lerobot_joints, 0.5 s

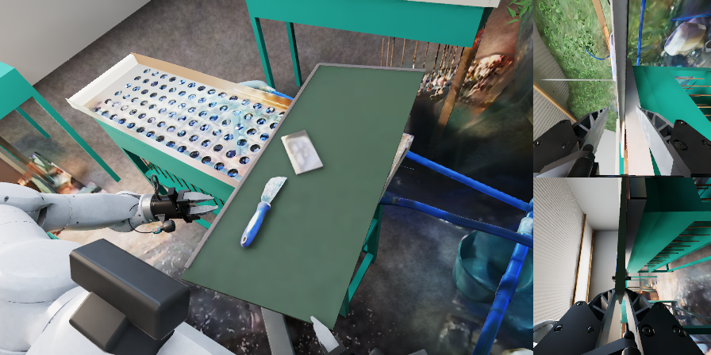R joints -127 -22 52 -116 110 1 44, 178 -66 62, 52 85 -1, -4 2 -100, 10. L joints 46 -11 13 -73 55 -31 76, 338 303 61, 50 -87 -4, -4 2 -100, 43. Camera 66 -187 744, 45 44 -78, 47 -85 -21
{"right_j1.pos": -127.5, "right_j2.pos": -22.4, "right_j3.pos": 52.0, "right_j4.pos": -116.4, "right_j5.pos": 109.8, "right_j6.pos": 0.6, "right_j7.pos": 44.3, "right_grip.pos": 12, "left_j1.pos": 46.2, "left_j2.pos": -11.5, "left_j3.pos": 13.0, "left_j4.pos": -73.2, "left_j5.pos": 55.2, "left_j6.pos": -30.7, "left_j7.pos": 76.1, "left_grip.pos": 52}

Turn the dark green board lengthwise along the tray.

{"right_j1.pos": -127.4, "right_j2.pos": -22.5, "right_j3.pos": 52.0, "right_j4.pos": -116.5, "right_j5.pos": 109.6, "right_j6.pos": 0.6, "right_j7.pos": 44.3, "right_grip.pos": 0, "left_j1.pos": 44.0, "left_j2.pos": -15.6, "left_j3.pos": 10.8, "left_j4.pos": -79.5, "left_j5.pos": 48.9, "left_j6.pos": -28.2, "left_j7.pos": 64.0, "left_grip.pos": 50}
